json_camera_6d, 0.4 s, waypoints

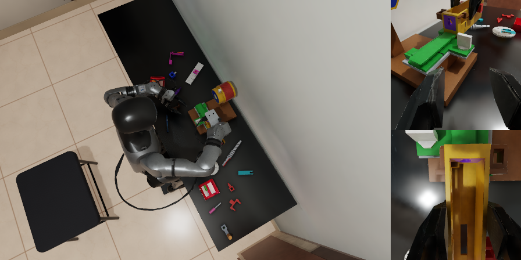R 85 -5 1201, -16 -1 99, 89 -44 14, 35. L -65 -103 1231, 82 57 9, -54 81 -23, 45. Camera 1257, 0 -28 -96
{"right": {"position": [0.085, -0.005, 1.201], "rotation": [-0.429, -0.900, -0.077, 0.890, -0.436, 0.137], "gripper": 0.035}, "left": {"position": [-0.065, -0.103, 1.231], "rotation": [0.202, -0.141, -0.969, -0.537, 0.811, -0.230], "gripper": 0.045}}

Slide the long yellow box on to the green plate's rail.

{"right": {"position": [0.078, -0.017, 1.205], "rotation": [-0.438, -0.894, -0.088, 0.885, -0.447, 0.131], "gripper": 0.000}, "left": {"position": [-0.065, -0.103, 1.230], "rotation": [0.198, -0.140, -0.970, -0.532, 0.816, -0.226], "gripper": 0.046}}
